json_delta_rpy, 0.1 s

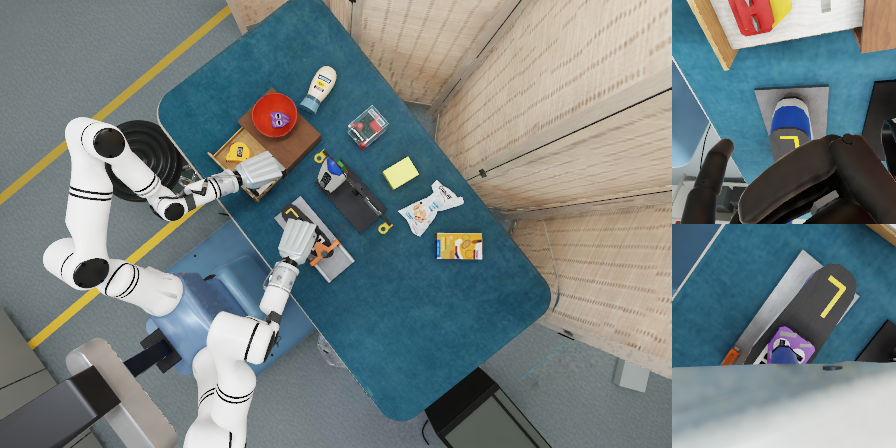R 361 11 186, -7 16 -98, 79 61 5, 21, tips -30 84 133, -35 120 133, -30 80 72, -46 83 66, -64 89 60. L 381 191 156, -12 -48 -87, 99 -11 -8, 83, tips 36 53 139, 38 150 135, 32 81 71, 49 85 65, 65 90 57. Camera 438 -59 1235, 2 3 -100, 78 -63 -1

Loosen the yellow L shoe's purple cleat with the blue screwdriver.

{"right": {"position": {"x": -0.5, "y": 0.0, "z": 0.0}, "rotation": {"roll": 0.1, "pitch": 0.0, "yaw": 4.2}, "grip": 0.00}, "left": {"grip": 0.91}}
